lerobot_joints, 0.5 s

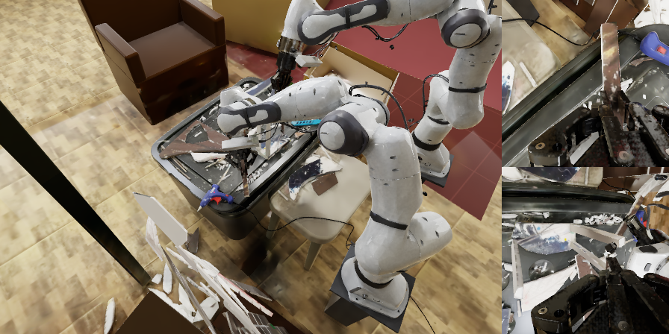R joints 34 12 -15 -105 35 119 7, 570 -18 309, -4 47 -88, 13 88 46, 0. L joints -35 42 25 -91 -4 105 38, 568 220 87, -35 30 -89, 76 64 -9, 16. Camera 175 768 1065, 32 -49 -81, -84 -55 0
{"right_j1.pos": 33.9, "right_j2.pos": 11.9, "right_j3.pos": -15.5, "right_j4.pos": -105.0, "right_j5.pos": 34.6, "right_j6.pos": 118.9, "right_j7.pos": 7.3, "right_grip.pos": 0, "left_j1.pos": -35.3, "left_j2.pos": 41.7, "left_j3.pos": 24.8, "left_j4.pos": -91.4, "left_j5.pos": -4.4, "left_j6.pos": 105.0, "left_j7.pos": 38.2, "left_grip.pos": 18}

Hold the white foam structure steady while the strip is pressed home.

{"right_j1.pos": 33.9, "right_j2.pos": 11.9, "right_j3.pos": -15.5, "right_j4.pos": -105.0, "right_j5.pos": 34.6, "right_j6.pos": 118.9, "right_j7.pos": 7.3, "right_grip.pos": 0, "left_j1.pos": -37.8, "left_j2.pos": 15.7, "left_j3.pos": 24.6, "left_j4.pos": -121.5, "left_j5.pos": -8.7, "left_j6.pos": 127.4, "left_j7.pos": 41.8, "left_grip.pos": 0}
